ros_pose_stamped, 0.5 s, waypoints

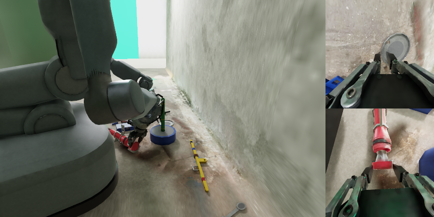R 183 5 42, -11 40 -91, 97 26 -1, 55. L 472 230 17, 25 -18 -95, 76 -57 31, 16. Camera -104 -749 558, 49 79 -36, 85 -52 0
right_pose: {position: {x: 0.1825, y: 0.0050, z: 0.0422}, orientation: {x: -0.597, y: -0.773, z: -0.127, w: 0.172}}
right_gripper: {position: 0.0547}
left_pose: {position: {x: 0.4723, y: 0.2297, z: 0.0166}, orientation: {x: 0.884, y: 0.440, z: 0.070, w: 0.139}}
left_gripper: {position: 0.0163}

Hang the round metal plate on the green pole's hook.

right_pose: {position: {x: 0.1824, y: 0.0050, z: 0.0422}, orientation: {x: -0.597, y: -0.773, z: -0.127, w: 0.172}}
right_gripper: {position: 0.0141}
left_pose: {position: {x: 0.4700, y: 0.2302, z: 0.0105}, orientation: {x: 0.886, y: 0.438, z: 0.069, w: 0.137}}
left_gripper: {position: 0.0159}
